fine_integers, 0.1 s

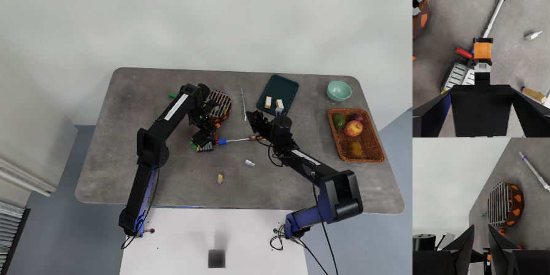R 428 -136 192, 81 52 -28, -9 -36 -93, 18. L 383 31 115, -14 -34 -93, -78 -54 32, 76. Camera -126 47 979, 49 -1 -87, 1 -100 2
42760,-13636,19160,-18169,7094,-8608,1815,38251,3059,11537,24724,-12394,391,7595

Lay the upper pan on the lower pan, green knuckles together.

42801,-13734,19076,-18151,7173,-8659,1858,38278,3957,9753,24794,-15137,595,3503
